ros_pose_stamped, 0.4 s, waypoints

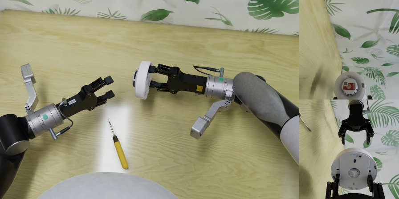R 464 -14 116, 10 99 -7, 25 4 97, 58. L 418 99 131, 58 -80 -14, 20 -2 98, 64. Camera 115 -36 1105, 28 3 -96, 10 -100 0
right_pose: {position: {x: 0.4639, y: -0.0142, z: 0.1163}, orientation: {x: -0.128, y: -0.718, z: -0.682, w: 0.052}}
right_gripper: {position: 0.0583}
left_pose: {position: {x: 0.4177, y: 0.0994, z: 0.1314}, orientation: {x: 0.698, y: 0.289, z: 0.155, w: 0.637}}
left_gripper: {position: 0.0641}

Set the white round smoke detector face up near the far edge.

right_pose: {position: {x: 0.4640, y: -0.0074, z: 0.1171}, orientation: {x: -0.155, y: -0.684, z: -0.710, w: 0.057}}
right_gripper: {position: 0.0170}
left_pose: {position: {x: 0.4177, y: 0.0994, z: 0.1314}, orientation: {x: 0.698, y: 0.288, z: 0.155, w: 0.638}}
